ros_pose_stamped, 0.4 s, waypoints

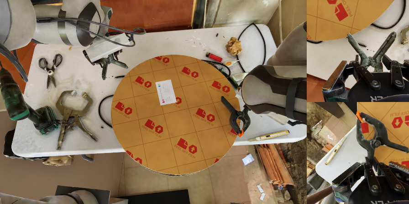R 384 -254 131, -2 1 -100, 55 84 0, 16. L 544 270 128, 0 0 -100, -57 82 0, 63. Camera 93 21 763, 41 8 -91, 9 -100 -5
right_pose: {position: {x: 0.3844, y: -0.2540, z: 0.1314}, orientation: {x: -0.284, y: -0.959, z: -0.002, w: 0.012}}
right_gripper: {position: 0.0159}
left_pose: {position: {x: 0.5435, y: 0.2696, z: 0.1277}, orientation: {x: 0.298, y: -0.955, z: 0.001, w: 0.001}}
left_gripper: {position: 0.0632}

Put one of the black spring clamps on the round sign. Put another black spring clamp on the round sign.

right_pose: {position: {x: 0.3472, y: -0.2114, z: 0.1313}, orientation: {x: -0.264, y: -0.964, z: 0.001, w: 0.002}}
right_gripper: {position: 0.0004}
left_pose: {position: {x: 0.5190, y: 0.1983, z: 0.1294}, orientation: {x: 0.302, y: -0.953, z: -0.001, w: -0.003}}
left_gripper: {position: 0.0232}
